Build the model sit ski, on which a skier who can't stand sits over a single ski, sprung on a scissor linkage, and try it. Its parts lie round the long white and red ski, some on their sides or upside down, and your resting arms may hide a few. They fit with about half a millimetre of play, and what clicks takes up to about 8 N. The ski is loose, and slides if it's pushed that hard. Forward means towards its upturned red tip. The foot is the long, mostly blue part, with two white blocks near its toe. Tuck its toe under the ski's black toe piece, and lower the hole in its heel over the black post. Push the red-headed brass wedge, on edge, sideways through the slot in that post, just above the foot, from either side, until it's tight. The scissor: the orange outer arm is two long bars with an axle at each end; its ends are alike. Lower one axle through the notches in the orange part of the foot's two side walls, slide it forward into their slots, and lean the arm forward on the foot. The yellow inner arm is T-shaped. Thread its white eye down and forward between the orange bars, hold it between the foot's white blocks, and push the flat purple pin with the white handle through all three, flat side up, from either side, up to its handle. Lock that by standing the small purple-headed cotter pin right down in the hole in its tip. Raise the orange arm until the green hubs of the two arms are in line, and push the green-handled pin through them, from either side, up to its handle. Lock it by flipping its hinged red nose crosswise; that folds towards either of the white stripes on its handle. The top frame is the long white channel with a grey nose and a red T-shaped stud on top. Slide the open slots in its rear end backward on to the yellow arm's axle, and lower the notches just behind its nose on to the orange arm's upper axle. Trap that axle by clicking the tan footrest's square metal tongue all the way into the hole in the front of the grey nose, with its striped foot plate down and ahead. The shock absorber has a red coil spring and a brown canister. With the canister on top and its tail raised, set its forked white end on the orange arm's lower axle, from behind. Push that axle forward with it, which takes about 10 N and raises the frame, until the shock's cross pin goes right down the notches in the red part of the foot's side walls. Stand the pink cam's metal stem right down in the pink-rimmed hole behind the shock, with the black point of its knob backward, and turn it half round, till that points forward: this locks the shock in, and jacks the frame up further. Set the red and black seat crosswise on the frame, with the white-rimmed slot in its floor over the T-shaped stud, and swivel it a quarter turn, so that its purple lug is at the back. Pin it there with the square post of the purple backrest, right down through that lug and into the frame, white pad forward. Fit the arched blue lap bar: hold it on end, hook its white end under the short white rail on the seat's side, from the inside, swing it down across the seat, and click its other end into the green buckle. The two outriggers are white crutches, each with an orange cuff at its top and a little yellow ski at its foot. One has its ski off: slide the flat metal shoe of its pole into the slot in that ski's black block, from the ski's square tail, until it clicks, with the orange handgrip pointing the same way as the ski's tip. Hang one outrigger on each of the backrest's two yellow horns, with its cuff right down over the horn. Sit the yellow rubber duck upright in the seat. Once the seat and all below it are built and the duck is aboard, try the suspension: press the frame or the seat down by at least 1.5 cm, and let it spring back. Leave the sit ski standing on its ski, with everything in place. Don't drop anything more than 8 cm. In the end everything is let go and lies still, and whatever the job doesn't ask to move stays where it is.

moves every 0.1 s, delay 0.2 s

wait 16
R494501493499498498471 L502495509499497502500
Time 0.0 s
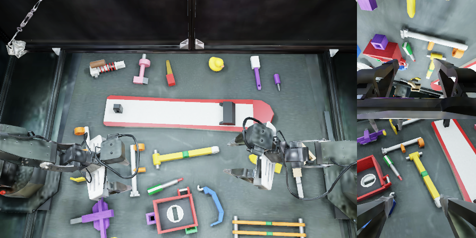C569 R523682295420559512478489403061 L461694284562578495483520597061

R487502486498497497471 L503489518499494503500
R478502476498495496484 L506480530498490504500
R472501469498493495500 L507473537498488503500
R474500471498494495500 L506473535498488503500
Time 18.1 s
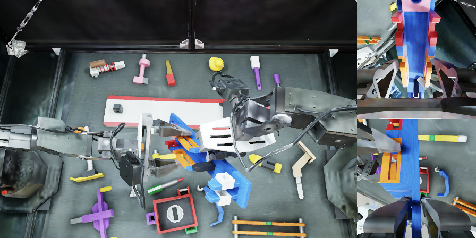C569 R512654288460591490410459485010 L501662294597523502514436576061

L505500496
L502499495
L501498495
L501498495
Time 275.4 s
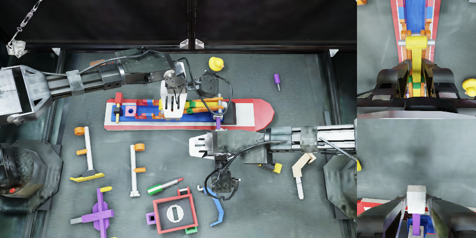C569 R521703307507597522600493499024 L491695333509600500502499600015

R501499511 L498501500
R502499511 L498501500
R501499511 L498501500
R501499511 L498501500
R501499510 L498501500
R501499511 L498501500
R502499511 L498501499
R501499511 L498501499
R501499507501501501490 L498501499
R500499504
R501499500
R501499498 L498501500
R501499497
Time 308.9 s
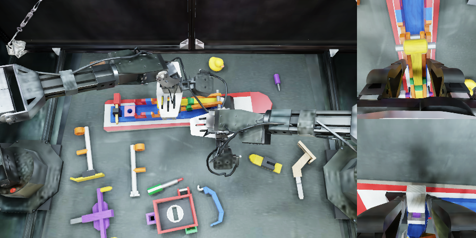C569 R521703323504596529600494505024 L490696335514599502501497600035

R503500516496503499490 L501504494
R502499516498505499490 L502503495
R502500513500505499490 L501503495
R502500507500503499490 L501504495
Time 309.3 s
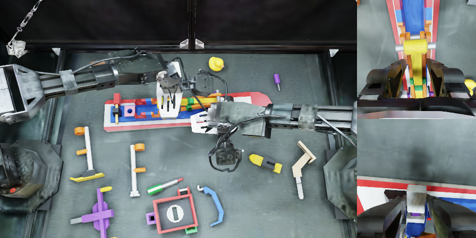C569 R521703326503597524600495507024 L490696335514599502501497600035

R502499505 L501504494
R503500505 L501503494
R503500505 L501503494
R503500505 L501503495
R503500505 L501504494
R503500505 L501503495
R503500505 L501503495
R503500505 L501503494
R503500505 L501504494
R503500505 L501503494
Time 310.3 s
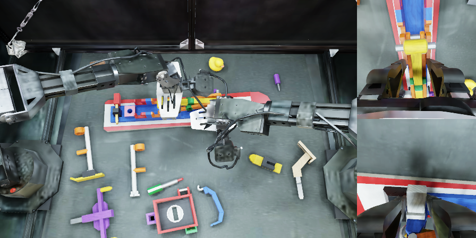C569 R521703326504597524600494506024 L490696335514599502501497600035

R503500505 L501503495
R503500505 L501503495
R502499504 L502503495
R501500502 L501503495
R499500499500500500490 L501504495
L500504494
L501504494
L501503495
L501503495
L501504494
L501503495
L501503495
L501503495
L502503495
L502503494
L501504494
L501504495
L502503495
L501504494
R501500502 L500504494
R502500504499501500490 L501503495
R502500505 L501503495
R502500506 L501504494
R502500506 L501504494
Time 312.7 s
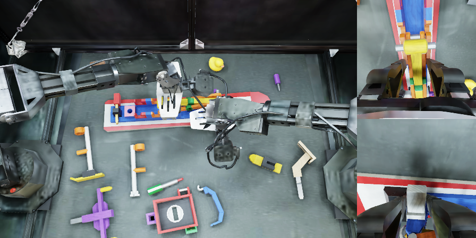C569 R521703326505597524600494505024 L490696335514599502501497600035

R503500508500502500490 L501504494
R502500507 L501503495
R502500507 L501503495
R502500507 L501503495
R503500507 L501504494
R502500508 L501504494
R503500507 L501504494
R503500507 L501503495
R503500507 L501503495
R503500507 L501503495
R503500507 L501504495
R503500507 L501504494
R503500506 L501504494
R503500506 L501504494
R502500504 L501503495
R500500501500500500490 L501504494
R499500498 L501504494
L501503495
L501504494
L501503495
L501503495
L501503495
L501504495
L501504494
L501503494
L501503495
L501503495
L501503495
L501503495
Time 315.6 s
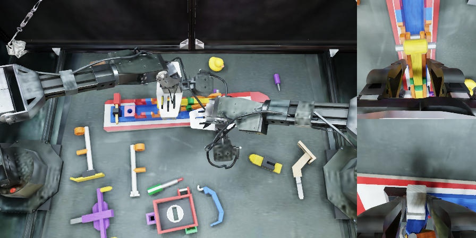C569 R521703326505597523600494505024 L490696335514599502501497600035

L501504494
R500500500500500500514 L500490495
R500500500500500500511 L498477495
R500500498500499500507 L498478495
R498500495 L501470495
R498501493 L503463495
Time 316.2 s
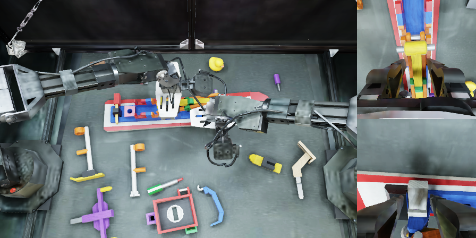C569 R521703328505597524600494503034 L488696335510599501501499600036

R498501493 L504460498502501496500
R498501493 L505466503503500496500
R498500493 L504470505503499496500
R498501493 L504471505503499496500
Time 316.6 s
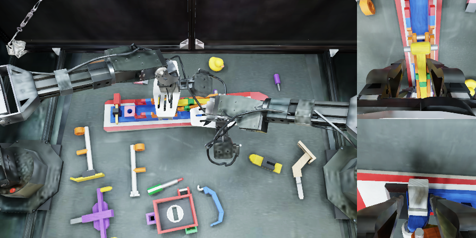C569 R521703328505597524600494504034 L487690332508600500503500600035

R498501493 L504470505503499495500
R499501493 L504471504503500496500
R498500493 L504471505503499495500
R498500494 L504473505503500496500
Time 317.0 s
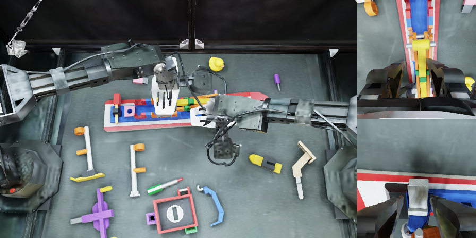C569 R521703328505597525600494504034 L486686332508600500503500600035

R499501494 L504473505502499495500
R498500494 L504474505502500496500
R498500494 L504477506503499495500
R498500494 L504480505503499495500
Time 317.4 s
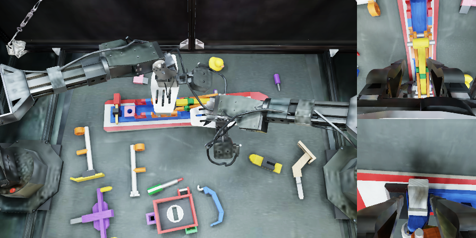C569 R521703328505597525600494504034 L486683332508600500503500600035

R499501494 L504481505503499496500
R499501494 L504483504502499496500
R498500494 L504483505502499496500
R498500494 L504483505503499496500
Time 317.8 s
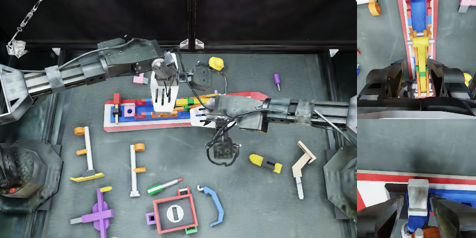C569 R521703328505597524600494503034 L486682332509600500503500600035

R498500494 L504483505503500496500
R499501494 L504484506503500496500
R499500495 L504483505503499496500
R499500496 L504484505502499496500
R499500496 L504483506502499496500
R499500497 L504483505502499496500
R499500496 L504484505503499496500
R499500497 L504484505503500496500
R500501496 L504484505503500496500
R500501496 L504484505502499496500
R499500497 L503484505502499496500
R499500496 L504484505503499496500
R500500496 L504483505503500496500
R500501496 L504484505503500496500
R500500496 L504484505502499496500
R500500495501500504500 L504489507503498490500
R500501493503502508500 L503495508503497485500
R500500493502501507500 L501498510503496483500
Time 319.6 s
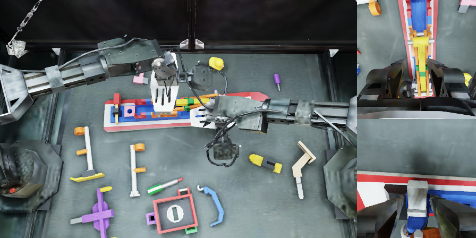C569 R521703327504597524600495503034 L487682332511599500502500600035

R500498494501499504500 L499499511502496484500
R502498496 L499497512502496486500
R502498497 L500493510502497491500
R501497497 L500493509502497492500
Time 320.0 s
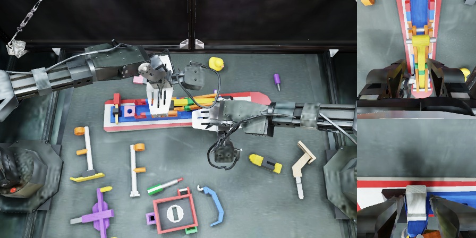C569 R521704327499597526600501502034 L487686333527596501499499600035

R501498497 L500494508502497491500
R501498496 L499495509503497489500
R501497497 L499495511503496489500
R501498497 L500493510502497492500
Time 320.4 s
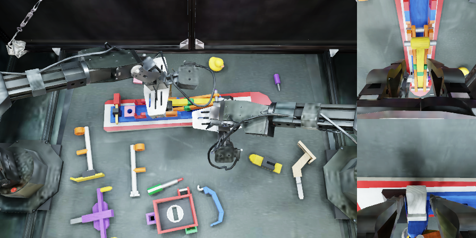C569 R521704327499597526600501502034 L487688333534594502498499600035

R501497497 L499491508502498495500
R501498497 L499489507502499497500
R501497496 L500489507502499497500
R501497497 L500489507502499497500
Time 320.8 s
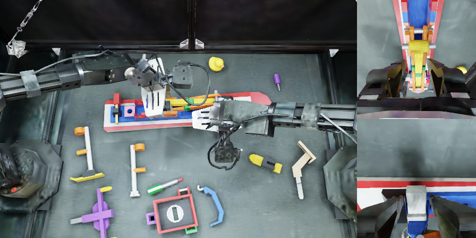C569 R521704327499597526600501502034 L487689334538592503496499600035

R501498497 L500488508502499497500
R502498497 L500488508502499497500
R501498497 L500488507502499498500
R501497497 L499488508502498498500
